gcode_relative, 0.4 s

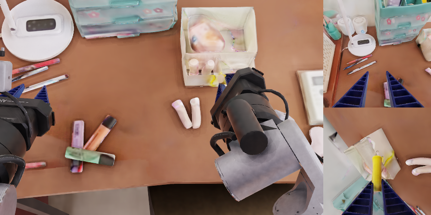R 450 -145 137, 69 -9 -71, -57 54 -62, 17. L 438 207 224, 80 -15 -58, -19 -98 0, 37. Camera 141 16 873, 34 -4 -94, -11 -99 0

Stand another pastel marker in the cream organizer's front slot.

T1 G91 G1 X41.1 Y-18.1 Z4.0 A31.3 B7.6 C-26.4 S3.1
T2 G91 G1 X0.0 Y0.0 Z0.0 A0.0 B0.0 C0.0 S35.8
